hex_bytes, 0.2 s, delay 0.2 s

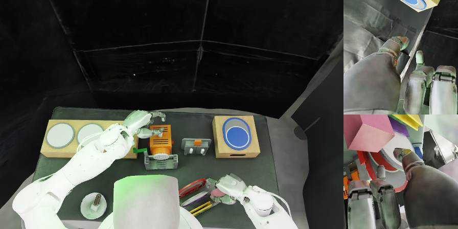R 190 1088 214, -47 88 1, 32 18 -93, 31, tips -49 -75 198, -46 -113 198, -26 -78 97, -6 -80 91, 13 -87 80. L -19 921 451, 77 63 14, 5 -27 96, 26, tips -45 79 194, -44 113 194, -25 78 97, -4 81 92, 15 85 82. Camera 1220, 2 88 48, 100 -2 0

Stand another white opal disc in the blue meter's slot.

800800800800800800A6F800800800800800800800800800800800800800800800AA98BE825872951790B41800800800800800800800800800800800800800800800
